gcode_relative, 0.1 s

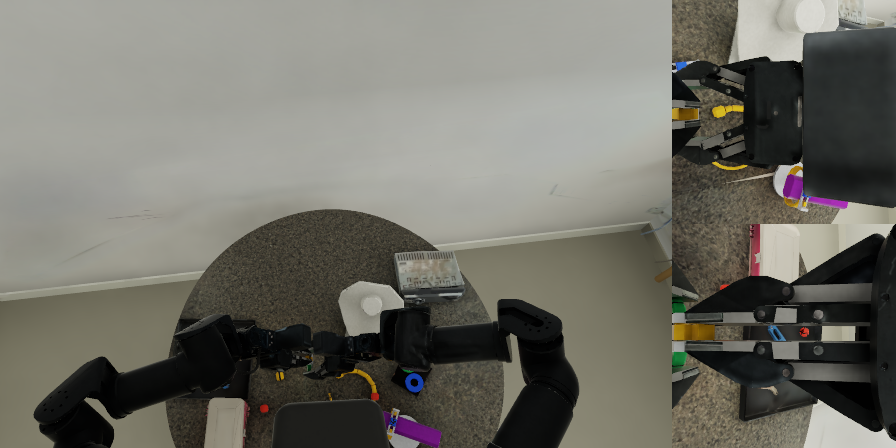R 316 38 192, 0 75 -67, 100 1 1, 49. L 315 51 247, 0 -59 -81, -100 0 -1, 9. Camera 48 -6 1388, 48 -3 -88, -4 -100 1

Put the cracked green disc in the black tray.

T1 G91 G1 X-0.2 Y-0.1 Z-0.5 A3.8 B-0.2 C0.1 S7.8
T2 G91 G1 X-0.6 Y4.3 Z-0.6 A-3.3 B-0.2 C0.2 S0.0
